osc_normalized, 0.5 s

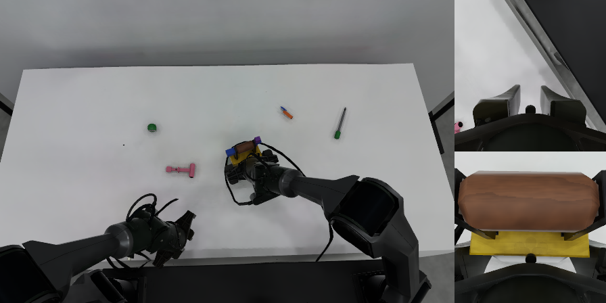R 342 -2 69, 48 18 -86, 37 -93 1, 87. L 122 165 105, 3 -16 -99, -83 55 -11, 25. Camera 20 38 954, 38 2 -93, -1 -100 -2

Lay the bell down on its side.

[0.085, 0.051, 0.057, 0.305, 0.024, 0.092, 0.07, 0.000, 0.000, 0.000, 0.000, 0.000, 0.000, 0.49]
